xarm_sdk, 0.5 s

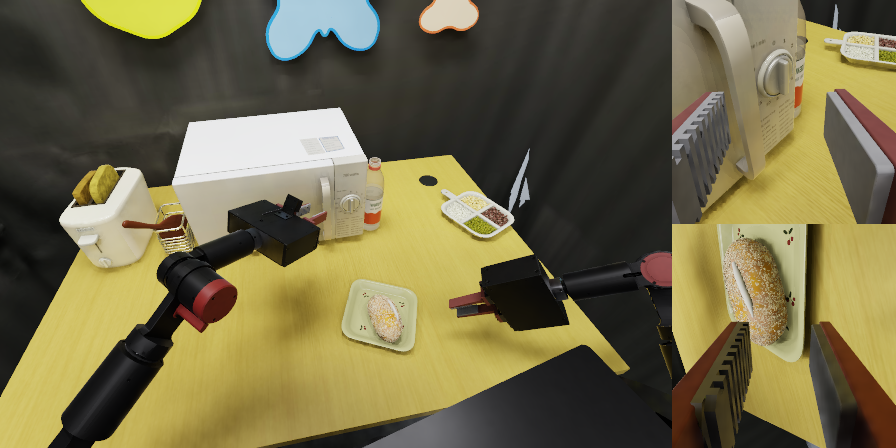R 333 -360 95, 45 63 -63, -37 -51 -78, 22. L 579 -151 204, 51 -80 -32, -84 -54 0, 35. Base. Head -20 43. Camera 102 -22 637, 68 -25 -69, -36 -93 -1
right.set_servo_cartesian([333.2, -360.4, 95.0, -129.2, 0.2, -35.6])
right.set_gripper_position(269)
left.set_servo_cartesian([579.2, -150.9, 204.0, 179.5, -71.2, -57.0])
left.set_gripper_position(431)
base.move(0.0, 0.0, 0.0)
head.move(-20.1, 42.9)

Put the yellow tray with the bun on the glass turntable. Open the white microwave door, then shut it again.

right.set_servo_cartesian([333.3, -360.4, 95.0, -129.2, 0.1, -35.5])
right.set_gripper_position(248)
left.set_gripper_position(429)
base.move(24.5, 4.3, 0.5)
head.move(-20.0, 42.8)
